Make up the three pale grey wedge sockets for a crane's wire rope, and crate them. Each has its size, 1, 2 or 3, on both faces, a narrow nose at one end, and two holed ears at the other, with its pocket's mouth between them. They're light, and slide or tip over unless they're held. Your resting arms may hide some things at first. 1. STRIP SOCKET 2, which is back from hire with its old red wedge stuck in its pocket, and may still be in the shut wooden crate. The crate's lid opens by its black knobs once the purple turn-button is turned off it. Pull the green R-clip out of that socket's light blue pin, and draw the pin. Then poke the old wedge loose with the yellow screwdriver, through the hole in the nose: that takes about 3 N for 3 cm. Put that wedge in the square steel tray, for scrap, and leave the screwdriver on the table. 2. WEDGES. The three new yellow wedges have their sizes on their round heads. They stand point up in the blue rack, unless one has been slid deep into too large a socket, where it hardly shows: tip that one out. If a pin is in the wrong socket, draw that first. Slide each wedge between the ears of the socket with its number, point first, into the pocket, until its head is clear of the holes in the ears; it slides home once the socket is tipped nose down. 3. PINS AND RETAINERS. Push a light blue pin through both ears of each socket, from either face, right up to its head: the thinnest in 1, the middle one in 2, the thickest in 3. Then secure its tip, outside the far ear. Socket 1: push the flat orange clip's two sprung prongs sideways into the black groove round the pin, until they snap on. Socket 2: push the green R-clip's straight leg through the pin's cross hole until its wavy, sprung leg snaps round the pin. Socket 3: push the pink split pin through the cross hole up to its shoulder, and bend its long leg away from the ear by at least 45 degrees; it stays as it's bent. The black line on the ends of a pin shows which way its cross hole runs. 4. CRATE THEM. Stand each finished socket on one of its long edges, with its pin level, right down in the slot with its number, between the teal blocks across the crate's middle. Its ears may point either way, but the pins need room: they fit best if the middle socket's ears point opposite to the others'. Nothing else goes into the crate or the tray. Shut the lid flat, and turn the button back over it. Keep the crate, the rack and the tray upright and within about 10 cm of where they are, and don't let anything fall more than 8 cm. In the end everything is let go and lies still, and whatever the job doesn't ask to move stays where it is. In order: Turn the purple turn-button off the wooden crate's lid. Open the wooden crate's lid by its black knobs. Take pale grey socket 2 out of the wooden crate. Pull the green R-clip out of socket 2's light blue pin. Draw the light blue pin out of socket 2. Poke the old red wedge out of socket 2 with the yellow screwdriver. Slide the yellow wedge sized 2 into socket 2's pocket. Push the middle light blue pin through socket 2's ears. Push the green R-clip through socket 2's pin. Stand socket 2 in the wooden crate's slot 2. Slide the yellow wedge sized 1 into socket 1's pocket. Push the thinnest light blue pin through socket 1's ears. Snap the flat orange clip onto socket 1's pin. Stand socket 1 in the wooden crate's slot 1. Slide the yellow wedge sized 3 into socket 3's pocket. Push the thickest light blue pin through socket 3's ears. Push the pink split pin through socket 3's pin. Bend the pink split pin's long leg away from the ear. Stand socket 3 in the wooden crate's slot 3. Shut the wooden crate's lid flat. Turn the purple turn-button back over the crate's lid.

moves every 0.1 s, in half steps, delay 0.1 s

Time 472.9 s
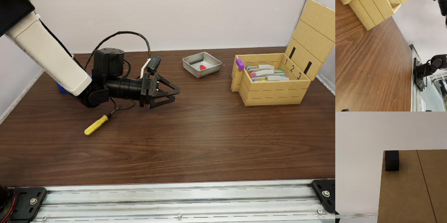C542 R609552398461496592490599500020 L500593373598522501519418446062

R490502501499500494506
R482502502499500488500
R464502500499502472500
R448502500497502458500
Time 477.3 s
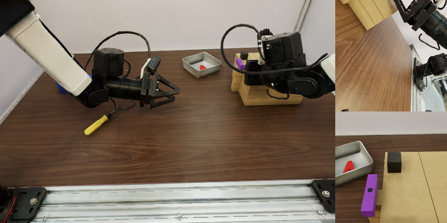C542 R558588398498537593600502501039 L500593373598522501519418446062

R504506498
R503506492
R501504488
R503498471
R507492455496502497500
R507476441494502497500
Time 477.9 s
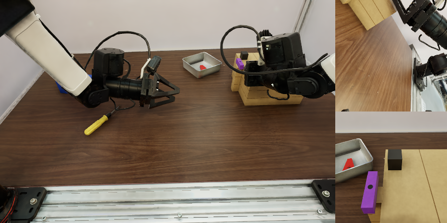C542 R558588397497538592600501502039 L500593373598522501519418446062

R513466438492504497500
R515460454488504497500
R514460468481506494500
R511446489475506495500
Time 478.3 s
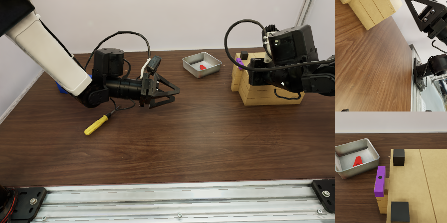C542 R558582389495540591600502504039 L500593373598522501519418446062

R502428500471504495500
R501418506464502498500
R505420505453500498500
R509434509443500497500
